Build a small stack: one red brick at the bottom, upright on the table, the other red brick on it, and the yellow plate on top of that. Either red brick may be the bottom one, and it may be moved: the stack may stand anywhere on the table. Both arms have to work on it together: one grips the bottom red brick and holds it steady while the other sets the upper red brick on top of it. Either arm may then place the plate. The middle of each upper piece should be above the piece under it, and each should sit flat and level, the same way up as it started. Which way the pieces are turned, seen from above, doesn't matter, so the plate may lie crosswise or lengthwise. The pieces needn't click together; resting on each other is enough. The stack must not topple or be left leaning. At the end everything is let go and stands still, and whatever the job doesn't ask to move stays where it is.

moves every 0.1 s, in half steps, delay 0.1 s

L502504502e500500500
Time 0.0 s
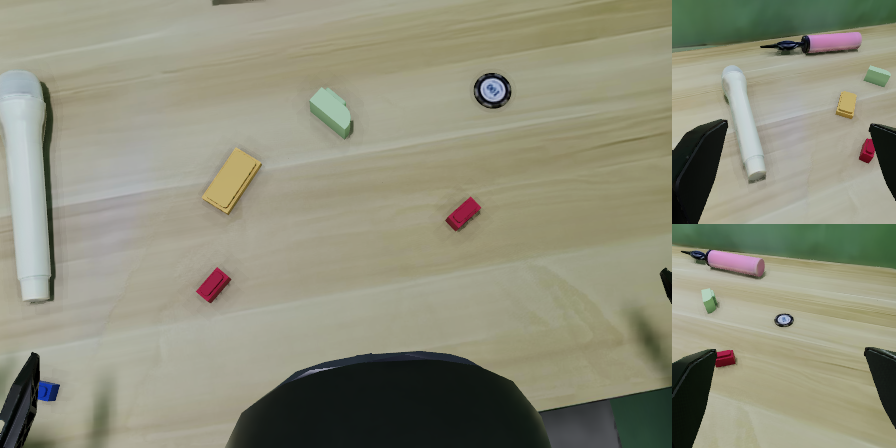C578 R571632277451527583587506549082e569632203 L433634258520526594598498480082e460643198

L507518507496504501500e502500500
L515538517489510502500e504502499
L524560524483514505500e506502499
L536578528479520506500e511502498
L552588529478526508500e514504498
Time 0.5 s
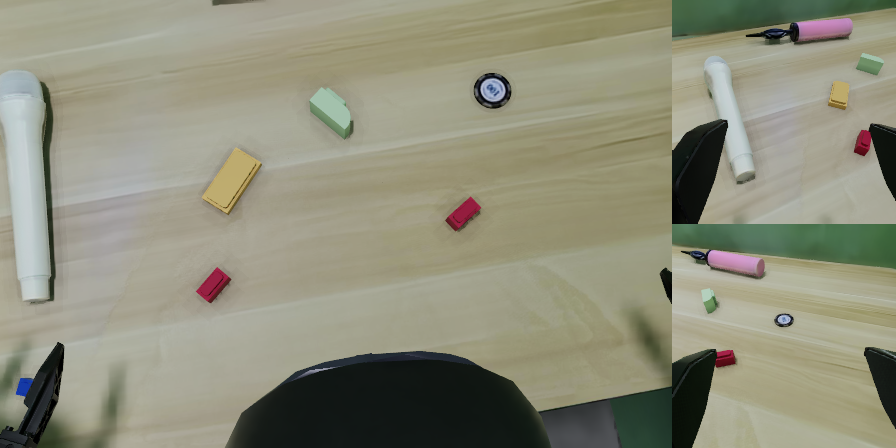C578 R571632277451527583587506549082e569632203 L436641261527531591596497473082e461643198

L568592528478532510500e514502498
L583592524480536511500e517504497
L592586520484538511500e517502497
L595576514488538510500e517502497
L590560507492536509500e514502498
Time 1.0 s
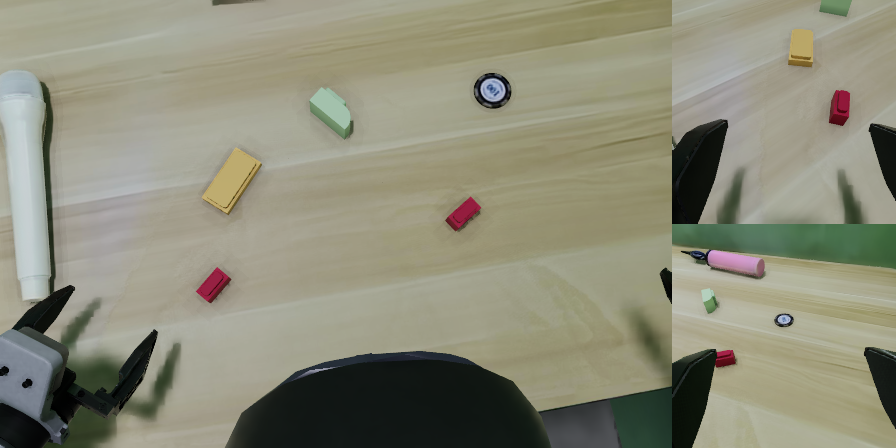C578 R571632277451527583587506549082e569632203 L450658266543545579588497454082e464644197

L577544503495532505500e512502500
L553528501497522504500e508502499
L526514500500510502500e504500499
L510504500
hold
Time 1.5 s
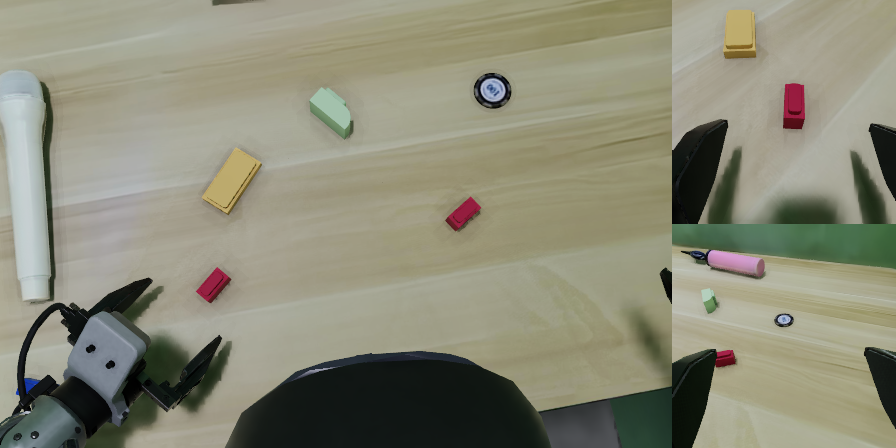C578 R571632277451527583587506549082e569632203 L464667267555549567578498437082e466644197

hold
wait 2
R498506502e500502502
R493520507494500501500e497506506
R485542516490500500500e494510509
R474562522482498499500e493516515
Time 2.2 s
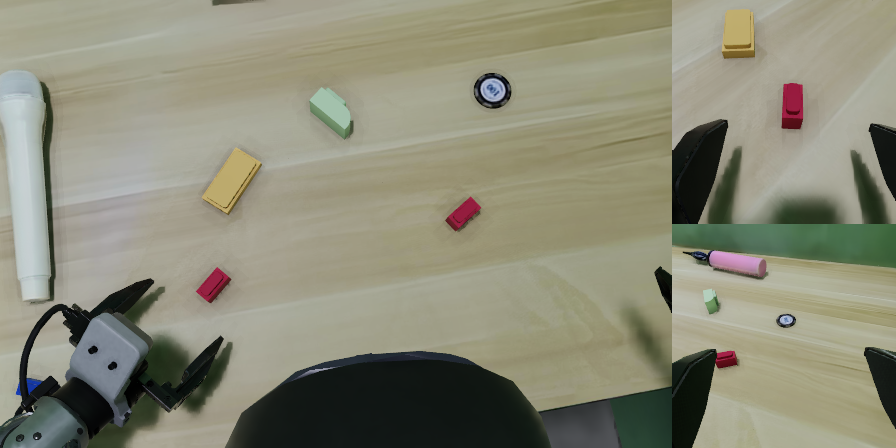C578 R570633277450527583586507550082e568632203 L464667267555549567578498437082e466644197

R459580525478494496500e489520518
R446590529477492494500e486524524
R432596527477488490500e481526525
R421592525478484488500e479526527
R413584524482482485500e479524529
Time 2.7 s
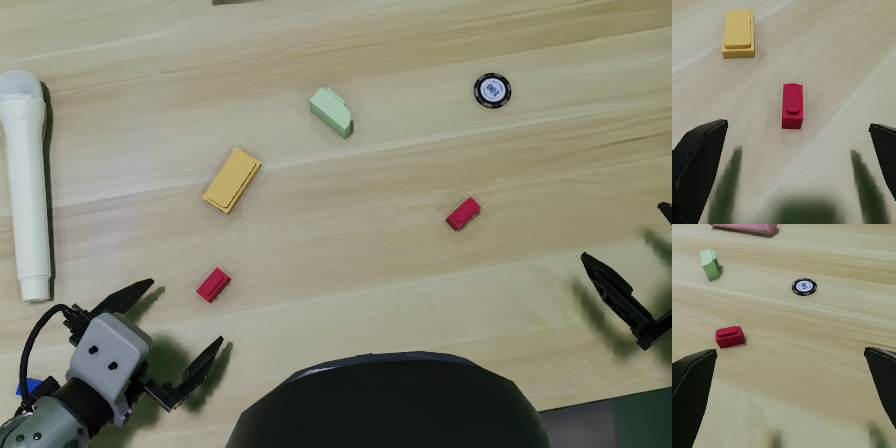C578 R560651284448541575584512552082e565637208 L464667267555549567578499437082e466644197

R407574521485480481500e479522529
R408562517491478480500e479520527
R412548513495478481500e479518525
R421532511499478484500e482514521
R438522508500482486500e485510518
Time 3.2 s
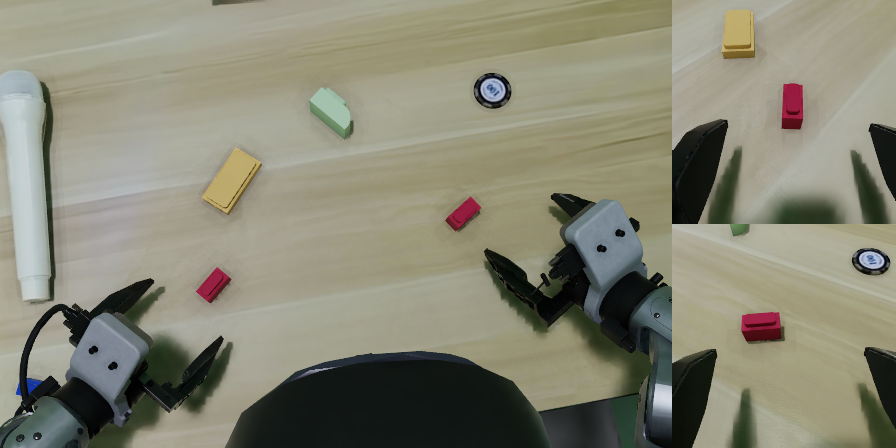C578 R542664288444553564578506563082e561642214 L464667267555549567578499437082e466644197

R457512503502488490500e490506510
R476506500501494494500e495502503
R486500502
R491496503
R493494503
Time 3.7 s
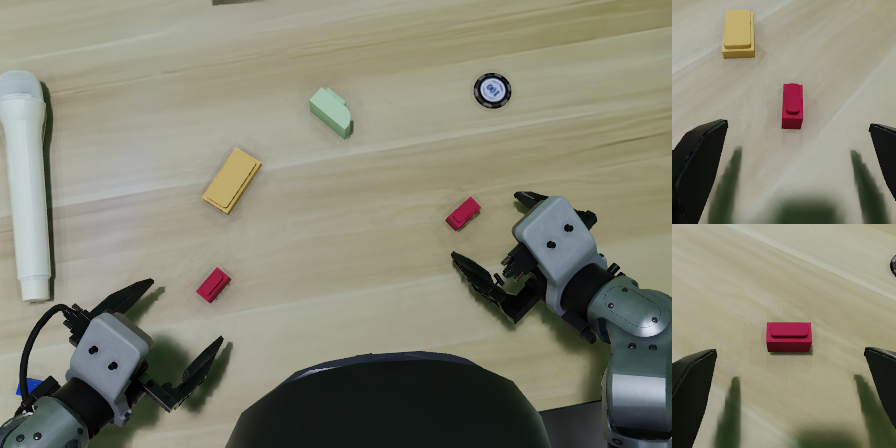C578 R536667288444557560574503567082e559643215 L464667267555549567578499437082e466644197

R493494503
R494494501
R494494501
R496496501
hold
hold
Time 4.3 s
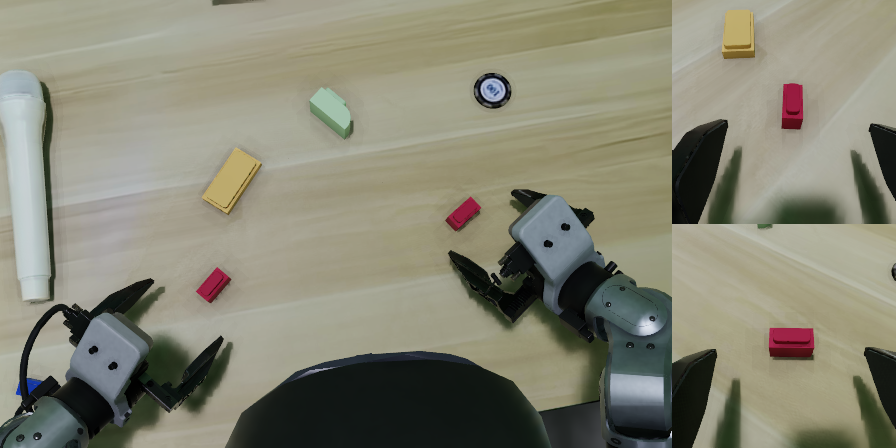C578 R535667288443556560574502568082e559643216 L464667267555549567578499437082e466644197

hold
R497506504502500500475 L503508505500502500460
R495512507502500500475 L505514509500502500460
R492518509500500502485 L507518509500500500472
R492518509 L507518509500500502492
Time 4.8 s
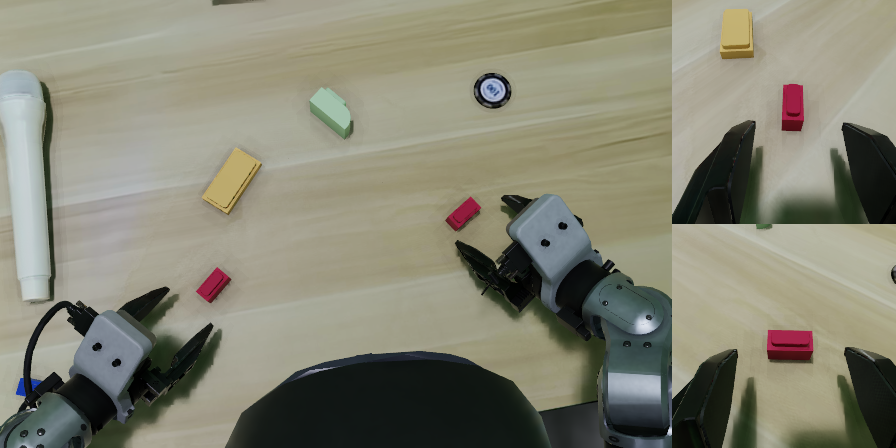C578 R535667289443556561573501568059e559643216 L465667268556549567577499437050e466644197

R493518507 L507516509
R493516505 L505516509e489500502
R493514505 L505514507e489500502
R493512505 L505512505
R495512505 L507508507
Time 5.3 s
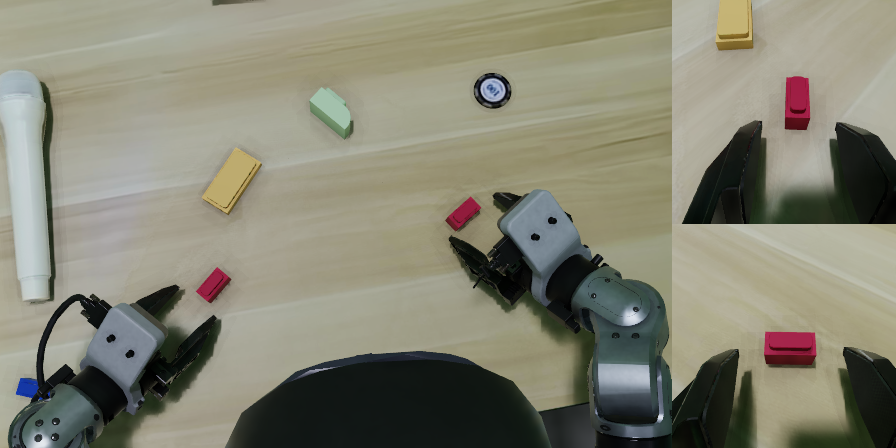C578 R534670291443556560573501568057e558644217 L466672269554551567577500437042e465644198

R495512505 L505508507
R495512505 L505508507
R493510505 L503510507
R493510503500502500500 L505510507
R493510503 L505510507
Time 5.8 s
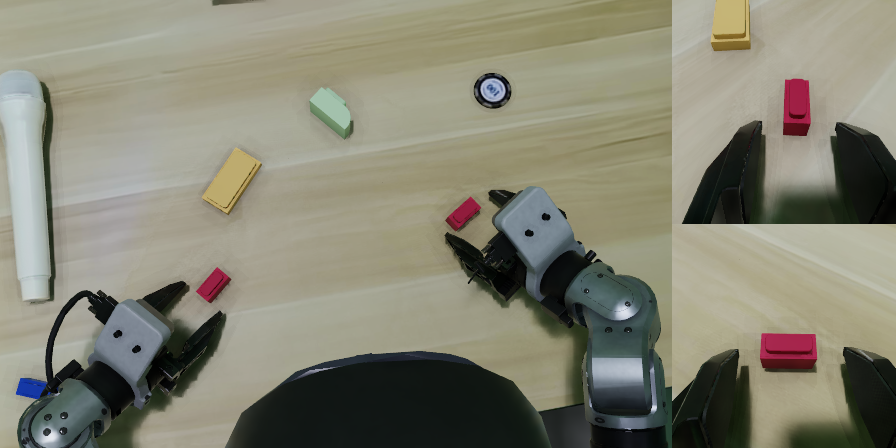C578 R533672292443556560574501568057e558644218 L467673270555550567577499437042e466645199

R493510503 L505510507
R493512505 L503510507
R493510505 L503510507500502500500
R493510503 L503508505
R496506501 L504506503
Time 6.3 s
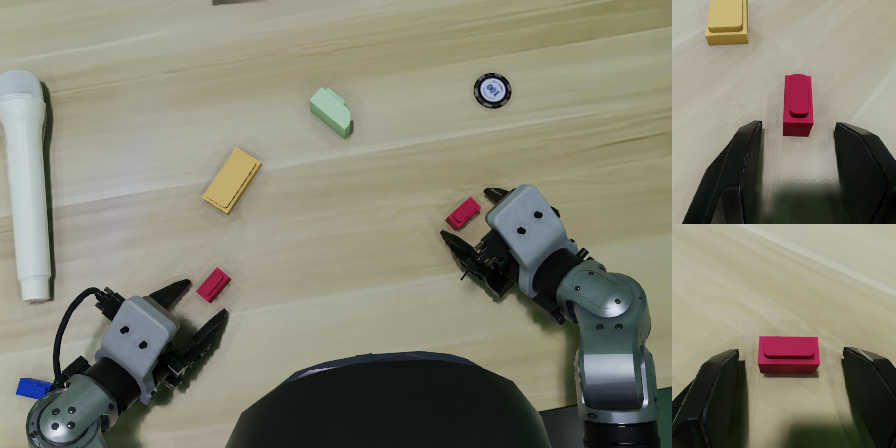C578 R533674293444556561574501567057e557644219 L468675271555550567577499437042e466645199

R496504501
R496502501
R496502501
R496502499
hold
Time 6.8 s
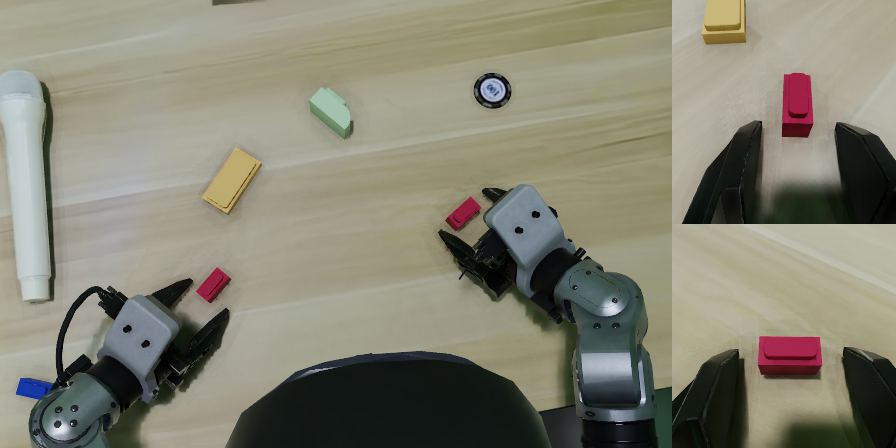C578 R532675293444556561574501567057e557644219 L468676271556550566577499436042e466645200

hold
hold
hold
R500500500500500502460 L500500502500500500460
R500500500500500502460 L500500502500500500460
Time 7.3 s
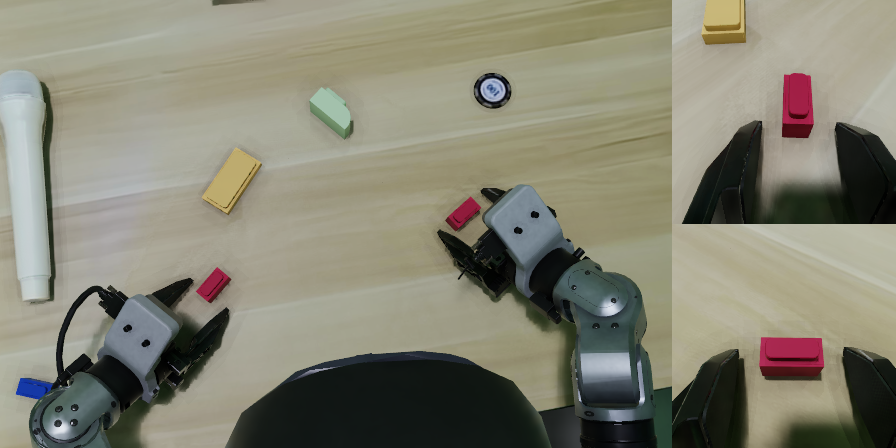C578 R532675293444556561574501567051e557645219 L468676271556550566577499436035e466645200

R500500500500500500460 L500500500498500500473
R502500500500502500470 L498500498498500500486
R502500500500500500470 L498500500498500500486
R500498500500500500470 L498500500500500500486
R498488500500498500490 L506496503500504500490
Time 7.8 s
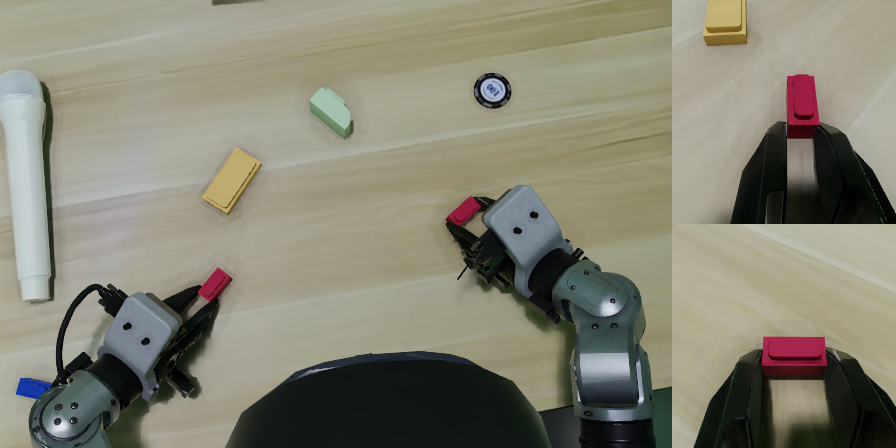C578 R532675293444556561574502567031e557645219 L468676272556550566577499436015e466646200

R496476499500496500490 L513492506500508500490
R492466499502492500490 L519490507500512500490
R490464498502492500490 L523488510500512500490
R490466498500492500490 L521490508500512500490
R484474497500488500490 L525494510500514500490
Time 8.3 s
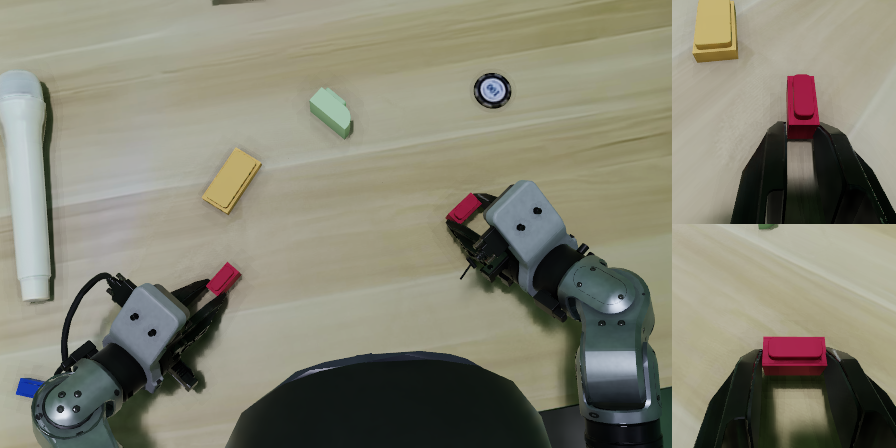C578 R531670293442556559572502570031e558644220 L470674273559550563573499432015e464646202

R477482494500482498490 L529498511500518500490
R471488491500478500490 L532500514500520498490
R469490491500476500490 L532504512498520500490
R479492494500484500490 L523504506498514500490
R479496494500484500490 L523504506498514500490
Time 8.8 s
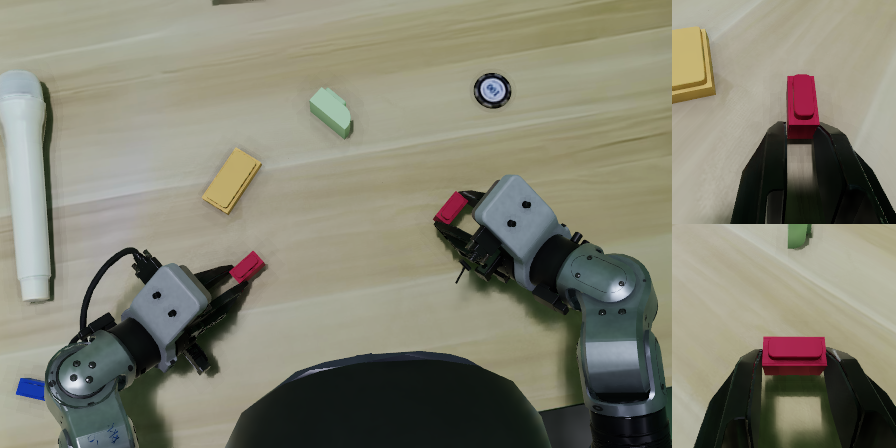C578 R527667292436556552564501577031e560644223 L476673276566549556565499424015e463647206

R475498492500482500490 L527502509498516500490
R471500491500478500490 L532500514500518500490
R469500491500476500490 L534502514498520500490
R479500494500482502490 L523502508498514500490
R475500492500480502490 L521504508498514500490
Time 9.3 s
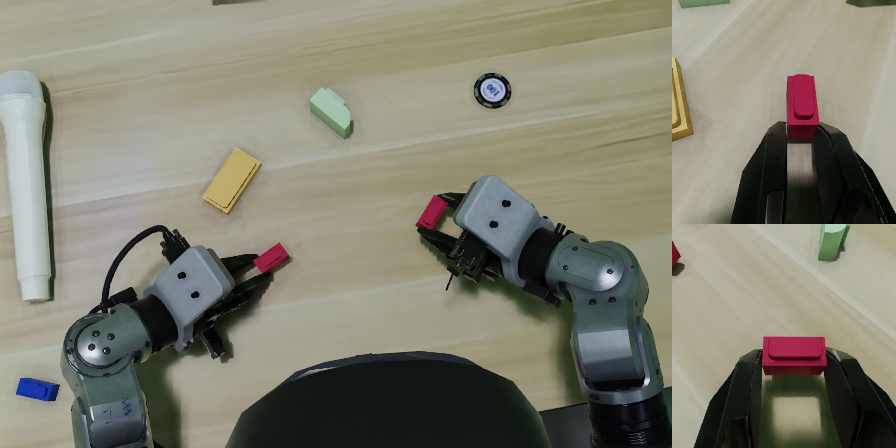C578 R522666290429556543552501585031e561644226 L482673279573550547555499416015e461648211

R469500491500478502490 L525504508500514500490e484498520
R463498490500472500490 L530504513500518500490e483498528
R473498491500478500490 L525504508500514498490
R473500489500478500490 L521502506501508494490
R469500489500476502490 L513506504501506496490
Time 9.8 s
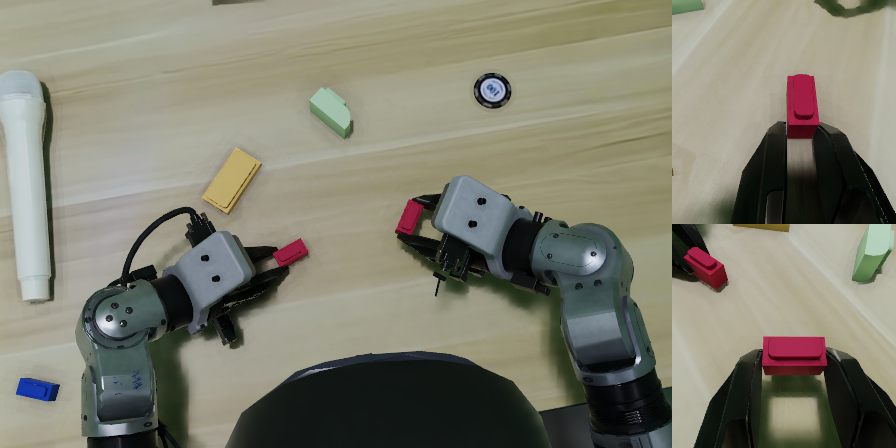C578 R516666289424556532539500592031e562644230 L486675280576552539546499411015e459648216

R465500490500472502490 L513506506502506498490
R475500492498478502490 L510506504
R475500490498480500490 L506506501
R473498491500478500490 L502504500
R469498491500476500490 L502504500
